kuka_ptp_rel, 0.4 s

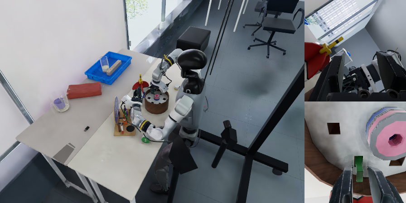R joints -94 -64 92 -22 -10 -9 69, 257 -103 86, 18 -2 -98, 24 97 2, 17. L joints -30 34 -11 7 -96 44 -36, 313 25 195, 34 -88 32, -57 7 82, 38. Camera -102 813 966, 26 -66 -70, -93 -38 1

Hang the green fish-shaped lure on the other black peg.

R: PTP_REL {A1 0.07, A2 0.00, A3 -0.09, A4 -0.06, A5 -0.11, A6 0.34, A7 0.29}
R: GRIP(0.0)
L: GRIP(39.3)
